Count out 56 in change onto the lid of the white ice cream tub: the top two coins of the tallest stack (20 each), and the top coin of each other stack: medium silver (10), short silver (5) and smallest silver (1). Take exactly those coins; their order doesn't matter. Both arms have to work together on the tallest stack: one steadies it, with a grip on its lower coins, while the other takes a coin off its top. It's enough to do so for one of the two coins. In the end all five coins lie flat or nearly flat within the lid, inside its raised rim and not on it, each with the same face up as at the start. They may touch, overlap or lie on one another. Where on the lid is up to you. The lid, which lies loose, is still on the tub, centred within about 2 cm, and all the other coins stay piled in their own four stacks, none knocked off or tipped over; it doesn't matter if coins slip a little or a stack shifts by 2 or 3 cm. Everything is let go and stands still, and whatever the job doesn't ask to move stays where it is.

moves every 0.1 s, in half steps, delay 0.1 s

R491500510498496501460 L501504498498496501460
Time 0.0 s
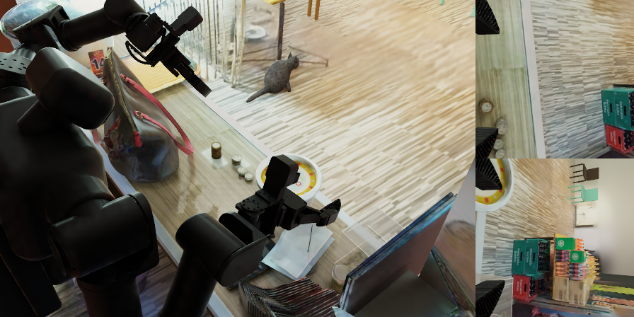C543 R549684426568530566570500428106e460710344 L477680519550582528549500413106e373648517

R480502519498492501460 L503508497495494503460
R453500544495480503460 L507520492491486508460
R432504565490472505460e553492512 L507530490486478510460e522488504
R417500581486464506470e579484514 L512538483482474511469e526484504
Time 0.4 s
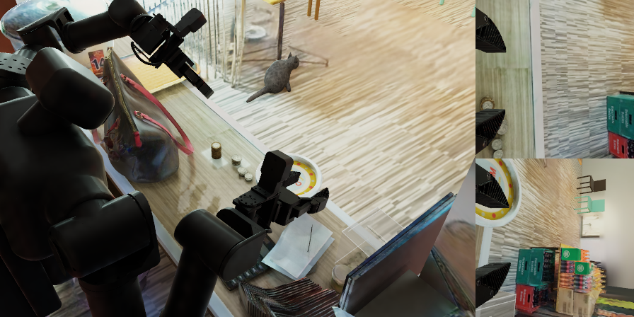C543 R539686435558536573579500438060e466708345 L478684517543586527558496419061e376649518

R413502587484460506480 L510538488483470514479
R417510588483460507491 L512542483483470516489
R406518595481454509500e618448519 L514542481481470515500
R406528597483456507500e589456525 L513540483481470515500
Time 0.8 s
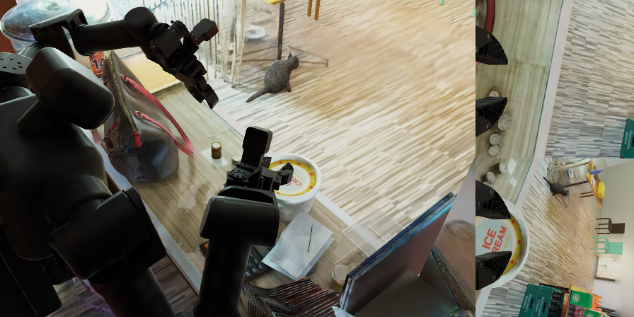C543 R519688453532547582593500464041e482703348 L480693514528593523576493435040e383648518

R418534590488466505500 L510538486481470515500
R411548588502480501500 L510540486481470515500
R410552590513494498500e479512481 L512540487483468516500
R397578579513494500500e466518475 L510540486483468516500e541484496
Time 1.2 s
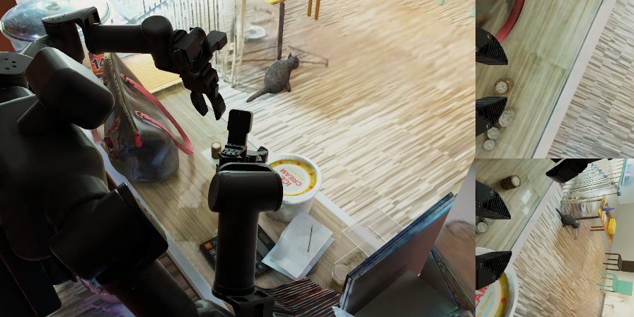C543 R504695472521545587597500477041e488700350 L483701510513598513589494455040e391645518

R403590577511494499500 L510538486483470516500
R410594571511496499500 L509536490483472514500
R417588567511496499500 L507532492483472514500
R435584556506496502500 L502542492489482509500
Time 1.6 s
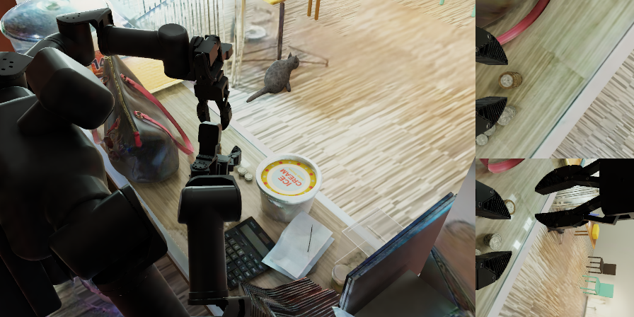C543 R489710488521535591597499477041e481704349 L484708507501600501597499476040e398645517

R454578549502498501500 L502550492497494503500
R476562539 L498550491
R482554530 L495544494
R494532519 L497530497
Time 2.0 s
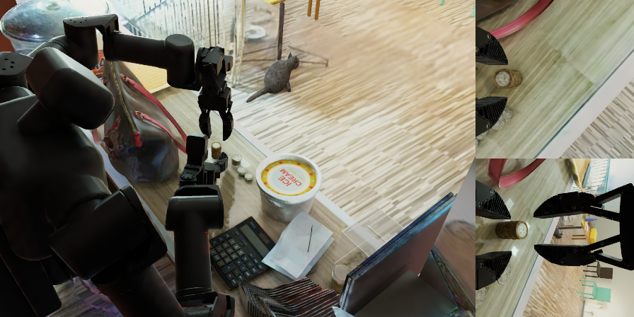C543 R483723496521534592598499478041e477706353 L485717506500600500598500479040e400647516

R497520511 L496520499
R498508508 L498510499
R499502504 L498504499
hold
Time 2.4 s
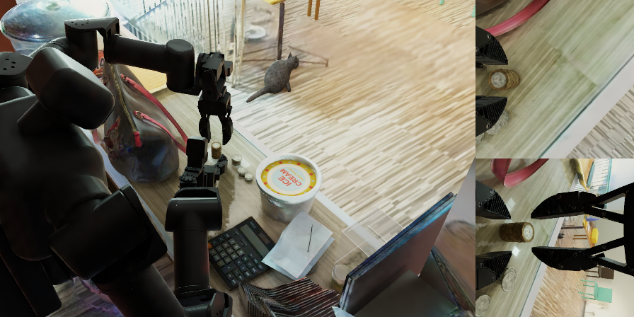C543 R483726497521535591598499478041e476707355 L484719506500600500598500479040e400648516

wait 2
R498500512 L499506498
R497504522 L497508497
R501508530 L497510497
R505512531 L498510499
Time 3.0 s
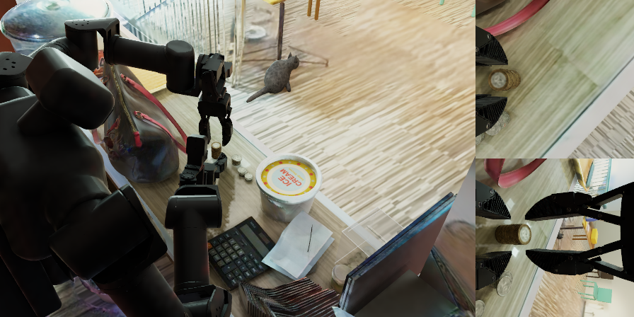C543 R483727501520535592598500478041e476706358 L484720505500600500598500479040e399648516

R506510527e515492526 L500510500
R506508523e521490521 L500510500
R504504514500498500485 L500506500
R504504507500500500485
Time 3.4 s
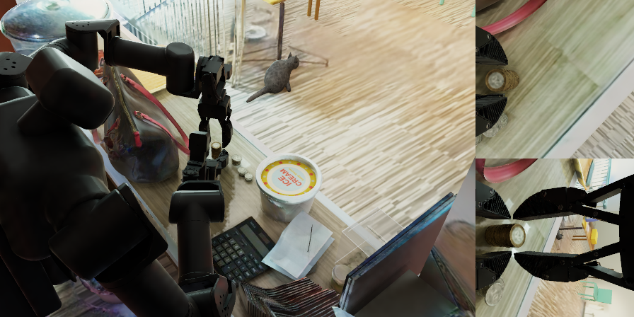C543 R484728506520535592598500479037e478705362 L484722505500600500598500479040e399649516

R501502504500500500489
R499502502500500500495
hold
hold
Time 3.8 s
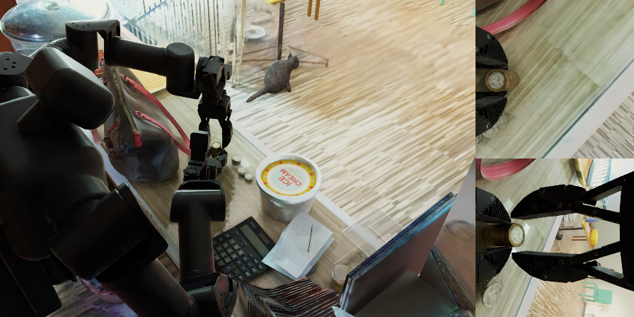C543 R484728506520534592598500479030e478705362 L484722505500600500598500479040e400649516

R501502498500500500506e515494500
Re515494500 Le499490502
Le499490502
L501496502
hold
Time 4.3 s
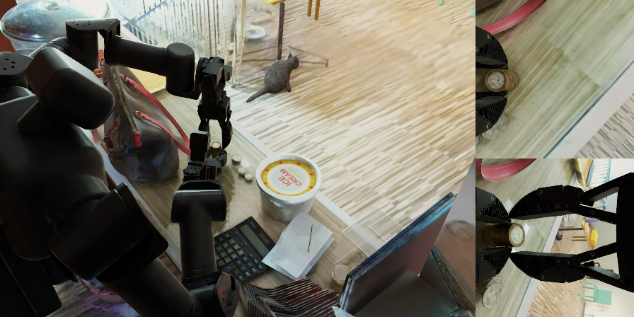C543 R484728506520534592598500479030e479705362 L484722505500600500598500479040e400648516

hold
hold
hold
hold
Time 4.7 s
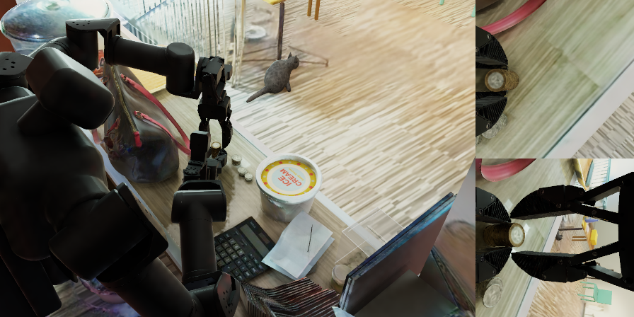C543 R484728506520534592598500479030e480705362 L484722505500600500598500479040e400648516

hold
L500496500
L500490500
L500492500
hold
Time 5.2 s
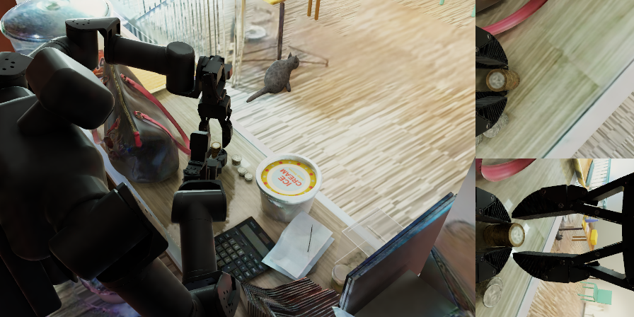C543 R484728506520534592598500479030e480704362 L484721505500600500598500479040e400647516

L498502499
L498506499
L498506501
L498506501
L498504501
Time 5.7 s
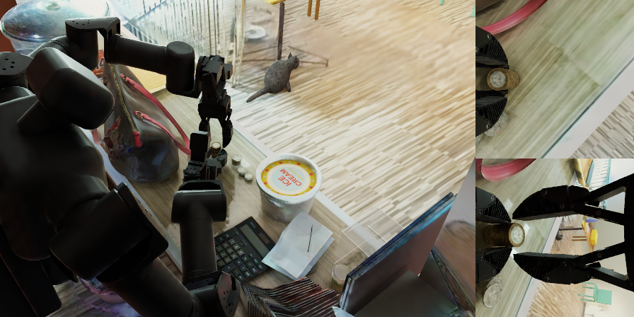C543 R484728506520534592598500479030e480704362 L484721505500600500598500479040e400647516

L498504501
L498504501
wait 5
L500502500
L500502500500500500486
L500500500500500500486
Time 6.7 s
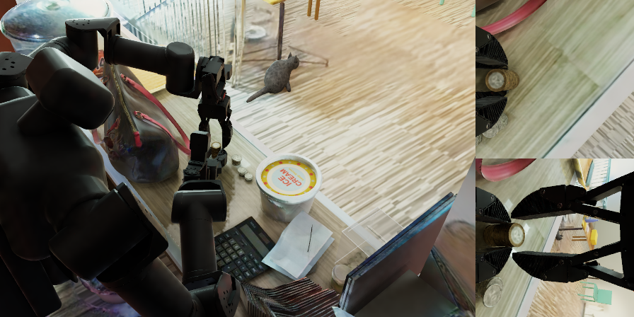C543 R484728506520534592598500479030e480704362 L484722505500600500598500479037e400648516

L500500500500500500490
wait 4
L500494500
L500488500
L500468500
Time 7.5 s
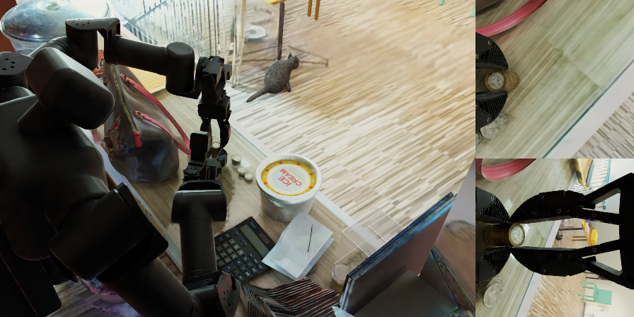C543 R484728506520534592598500479030e480704362 L484722505499600500598501479029e399647516

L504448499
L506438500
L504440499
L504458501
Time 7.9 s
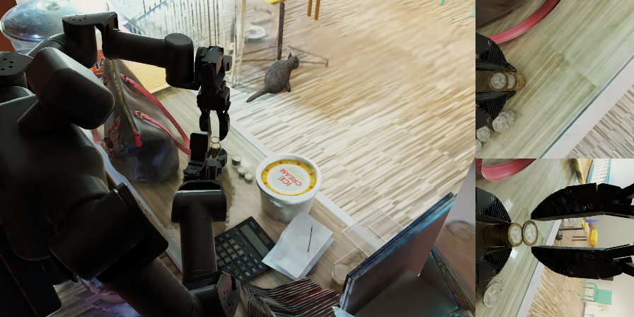C543 R484728506520534592598500479030e480704362 L484712505499600500598501479028e399644516

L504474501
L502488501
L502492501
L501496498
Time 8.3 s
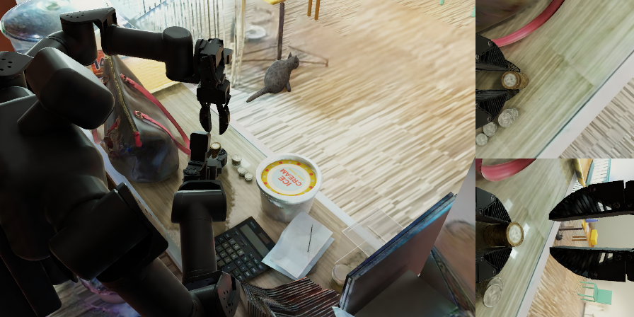C543 R484728506520534592598500479030e480704362 L484709505500600500598500479028e399643516

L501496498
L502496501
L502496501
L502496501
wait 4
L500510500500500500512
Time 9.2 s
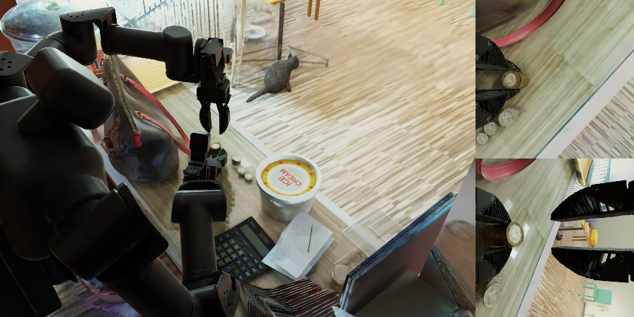C543 R484728506520534592598500479030e480704362 L484708505500600500598500479028e399643516

L499520498500500500512
L497538497500500500509
L495552496
L493550496
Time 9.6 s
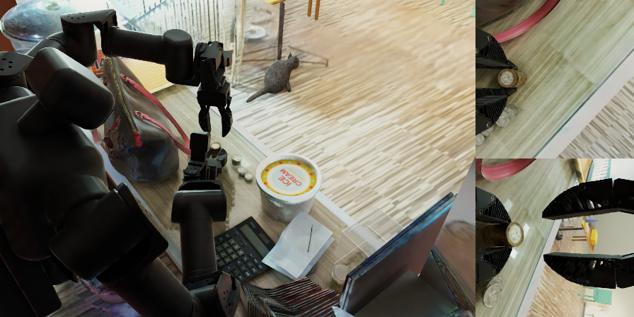C543 R484728506520534592598500479030e480704362 L484714505501600500598499479038e399644516

L495542496
L497528497
L497520497
L499512498
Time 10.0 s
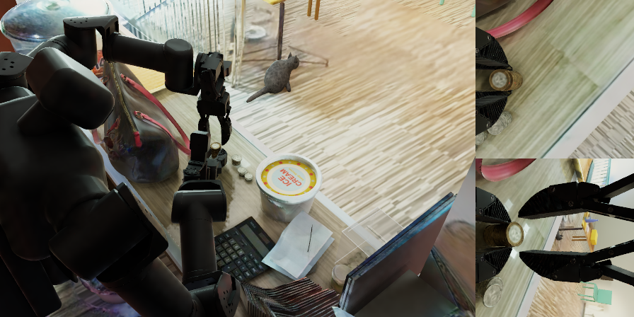C543 R484728506520534592598500479030e480704362 L484719505501600500598499479038e399647516

L499508498
L498504499
L498504499
L498504499
L498504499
hold
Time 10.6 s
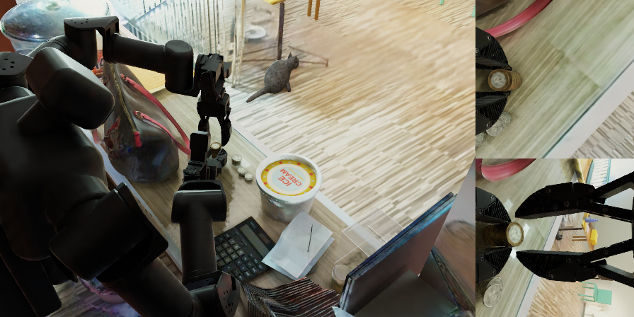C543 R484728506520534592598500479030e480704362 L484720505500600500598500479038e399647516

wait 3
L500506500
L500510500
L498512501
L500508500
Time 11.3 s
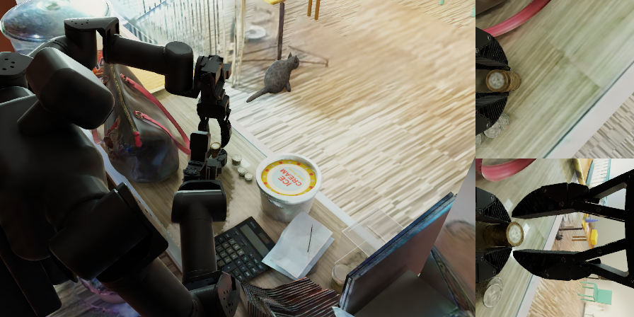C543 R484728506520534592598500479030e480704362 L484721505500600500598500479038e399647516

hold
hold
hold
hold
L500500500500500500488
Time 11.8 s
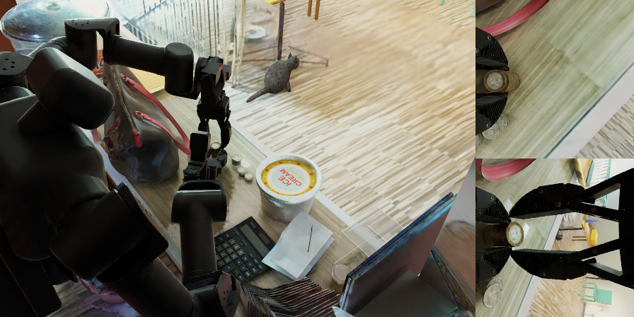C543 R484728506520534592598500479030e480704362 L484722505500600500598500479038e399648516

L500500500500500500488
L500500500500500500490
hold
hold
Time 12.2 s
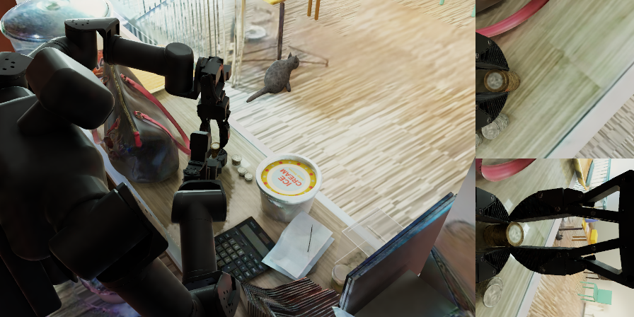C543 R484728506520534592598500479030e480704362 L484722505500600500598500479030e399647516

hold
L500494500500500500507
L500488500
L500466500
L502446501
L505438504
L503440503
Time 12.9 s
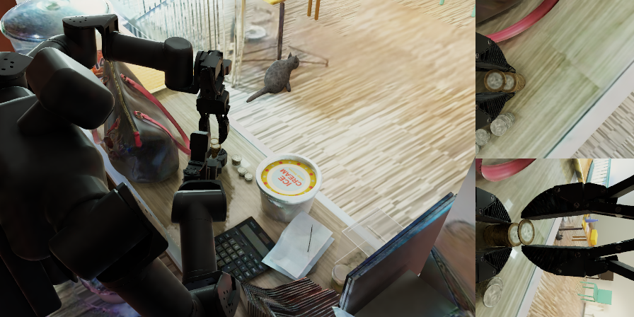C543 R484728506520534592598500479030e480704362 L483714505499600500598501479030e399645516

L503458503
L503474503
L500488500
L502492501
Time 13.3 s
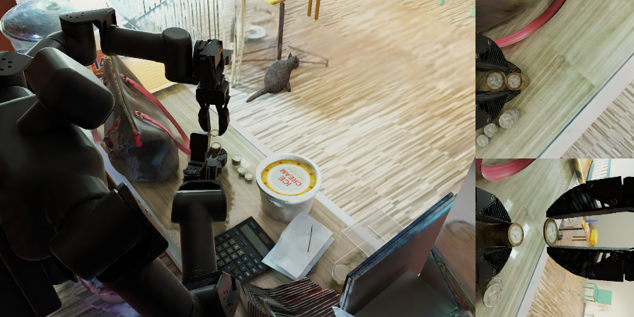C543 R484728506520534592598500479030e480704362 L484709505500600500598500479030e399643517

L500494500
L500494500
L502494501
L501494502
hold
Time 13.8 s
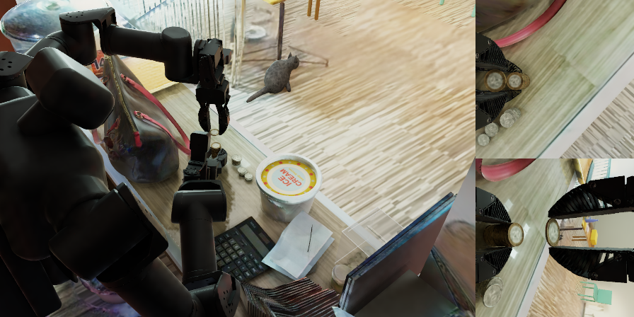C543 R484728506520534592598500479030e480704362 L484708505500600500598500479030e399643517

hold
hold
hold
R500500500500500500514 L509498490
R500500500500500500511 L517496480
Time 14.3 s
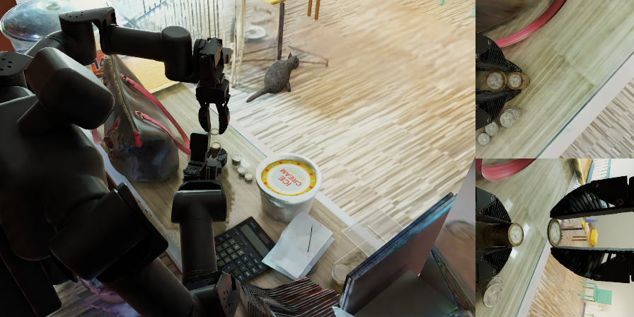C543 R484729506520534592598500479032e480704362 L484708505500600500598500479030e400643516

R499498502500500500508 L539488453499502496500
R498496501 L557482436500500494500
R495492490e517494491 L574476414500502492500
R494486479e520492481 L583474406498502491500
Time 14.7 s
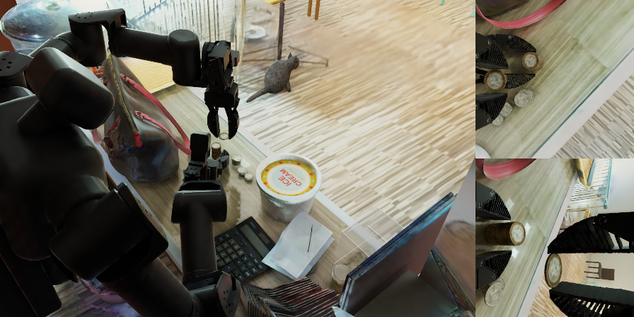C543 R484729505520535592598501478039e481704361 L494705493503600500598497480030e409642513

R493478462 L586476403498502491500
R486472450 L585480407500502492500
R488464429 L585486405500502492500
R493456414 L585492405498500491500
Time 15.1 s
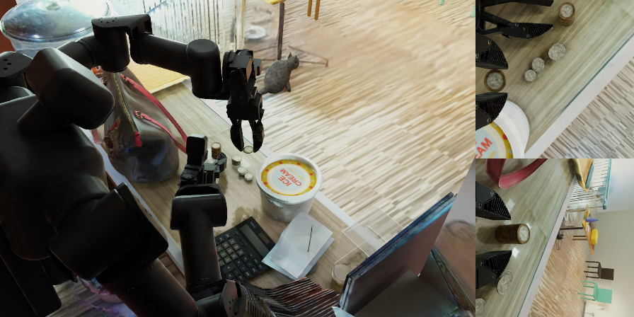C543 R482724495520535592598500479039e484703353 L512701473509600499597491479030e426642503

R482464407489500503500 L579502411498500493500
R468476407477500506500 L575506418500500494500
R466472427484498504500 L560510434
R474478440489500503500 L546512445499500496500e538518449
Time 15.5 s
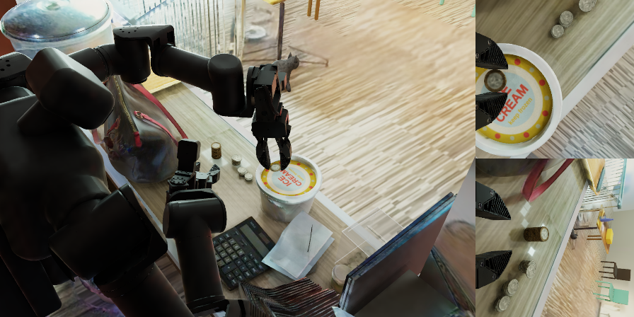C543 R477718477519545587598500479039e485701343 L527701456514599498597486478030e439642491

R482490457491500502500e483506487 L531508468e523518467
R489490476496500501500 L516508476
R495494490 L507504490
R498494499 L502504494
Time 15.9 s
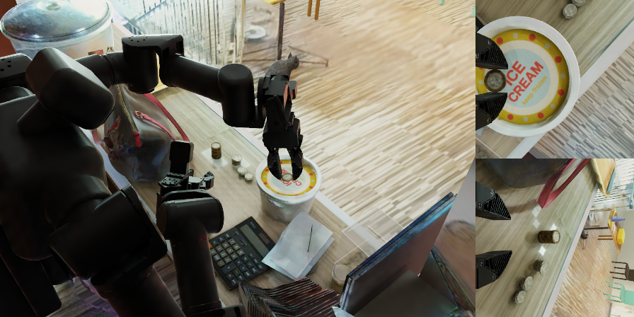C543 R475717470519550584598500479039e484702340 L532702451515599498597485479030e443644486

L501504498
L501504498
L501504498
L499504496
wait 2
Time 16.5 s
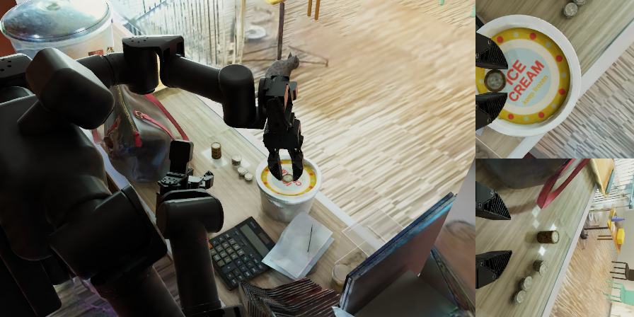C543 R475717470519550585598500478039e483702340 L532702451515599498597485479030e444644485

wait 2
L501510498
L501518498
L499524498
L498524499
L498518499
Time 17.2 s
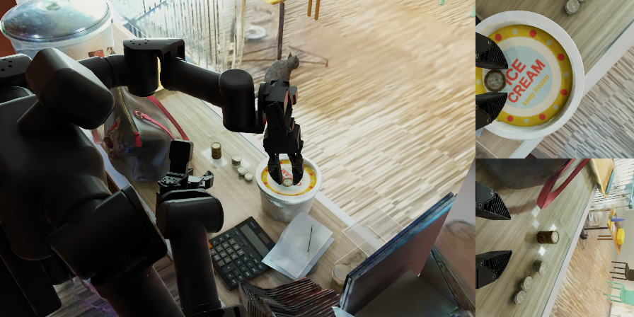C543 R475717470519550585598500478039e483702340 L532706450516599498596484479030e444646485

L499510502
L499504502500500500514
L499502502500500500510
L499502502500500500507
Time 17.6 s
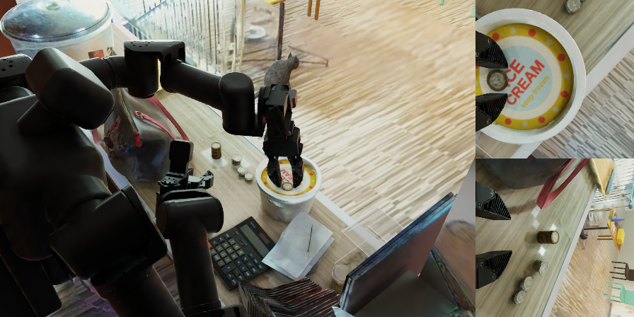C543 R475717470519550585598500478039e483702340 L532707450516599498596484479038e443646485

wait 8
L500490500
L500480500
L477466527501500502500
L455458553
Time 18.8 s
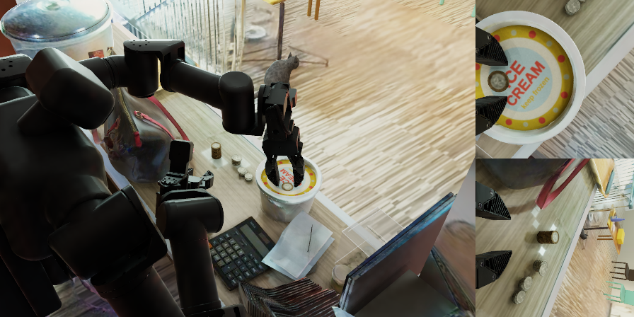C543 R475717470519550585598500478039e483702340 L529705451514599498597486478039e441646488

L435468585501498504500
L419480595500500506500
L415496600500500506500
L416508598502500507500
